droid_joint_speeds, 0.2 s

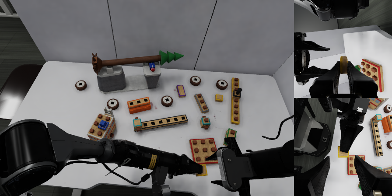R joints 10 63 -39 31 67 -105, 158 -178 176, 6 51 -86, 97 17 17, 51. L joints -54 111 -48 49 -50 73, 165 -139 135, -3 -96 -29, 11 28 -95, 15. Camera 13 -10 697, 57 6 -82, 11 -99 0

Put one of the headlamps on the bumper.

[0.00, 0.00, 0.00, 0.00, 0.00, 0.00, 0.49, 0.01, 0.00, 0.00, 0.01, 0.00, -0.01, 1.00]
